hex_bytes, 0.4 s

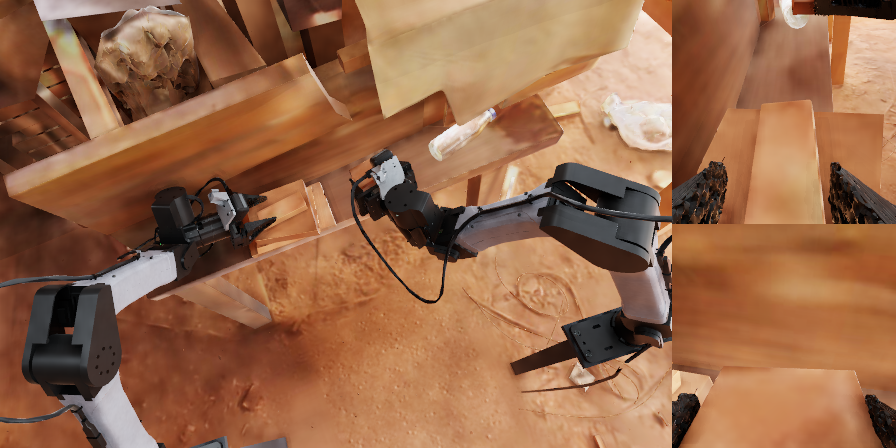R -29 743 449, -48 25 84, 87 -2 50, 82. L -254 764 390, 84 30 44, 43 12 -90, 52. Camera 839, -12 90 41, 99 13 0

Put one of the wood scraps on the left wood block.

90F5B681B80B83780B8DC8F885D74E86883082862B
